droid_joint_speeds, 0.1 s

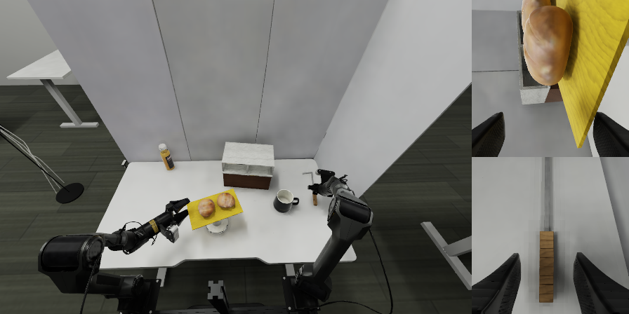R joints -25 114 -70 10 25 -23, 418 -492 75, 45 -10 -89, -22 -98 0, 42. L joints 0 85 -10 51 -68 76, 270 148 193, 67 -72 -17, -12 13 -98, 70. Camera -106 -50 901, 68 -1 -73, -1 -100 0

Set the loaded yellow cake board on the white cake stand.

[-0.01, 0.01, 0.01, 0.02, -0.01, -0.03, 0.59, 0.72, -0.26, 0.04, 0.87, -0.07, -0.43, 0.30]
